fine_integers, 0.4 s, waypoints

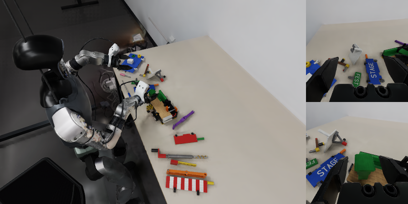R 379 54 87, 88 40 -25, 41 -91 1, 55. L 323 231 166, 93 -19 -32, -20 -98 -1, 82. Camera 117 -545 792, 26 58 -77, 92 -40 0
37906,5364,8726,-22507,-5008,-17447,5507,32273,23078,16610,24516,-2544,17587,8157

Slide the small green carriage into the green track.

38294,5439,8917,-22392,-5068,-17518,5603,32270,23057,16600,24504,-2538,17597,8196
